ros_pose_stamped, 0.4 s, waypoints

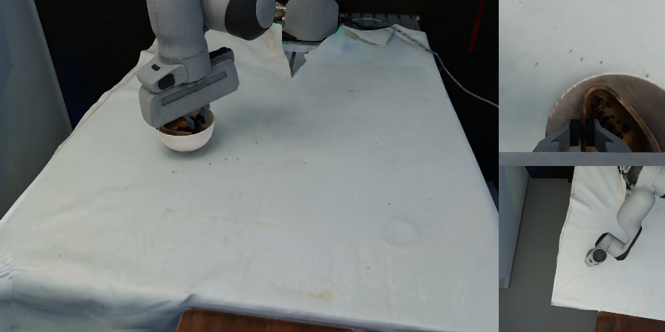R 557 -201 47, -7 6 -100, 72 -69 -9, 6. Camera 1298 24 516, -78 -13 -61, -15 99 -1
pose: {position: {x: 0.5570, y: -0.2007, z: 0.0469}, orientation: {x: -0.920, y: -0.390, z: 0.019, w: 0.043}}
gripper: {position: 0.0060}

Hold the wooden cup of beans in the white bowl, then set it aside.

pose: {position: {x: 0.5610, y: -0.1966, z: 0.0979}, orientation: {x: -0.913, y: -0.406, z: 0.021, w: 0.044}}
gripper: {position: 0.0039}
